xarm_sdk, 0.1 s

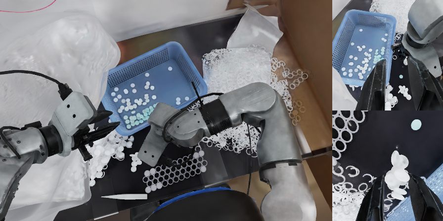R 222 -8 54, 0 -1 -100, 72 70 -1, 24. L 247 96 236, 24 -79 -57, -94 -34 7, 21. Camera 104 24 705, 27 -7 -96, -26 -97 0
right.set_servo_cartesian([222.1, -8.0, 54.4, -179.4, 0.5, 134.1])
right.set_gripper_position(244)
left.set_servo_cartesian([246.5, 96.5, 236.4, 173.1, -55.0, -64.5])
left.set_gripper_position(216)

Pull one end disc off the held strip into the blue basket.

right.set_servo_cartesian([223.2, -6.3, 58.2, -179.4, 0.3, 133.6])
right.set_gripper_position(0)
left.set_servo_cartesian([246.3, 96.5, 236.3, 173.2, -55.0, -64.6])
left.set_gripper_position(204)
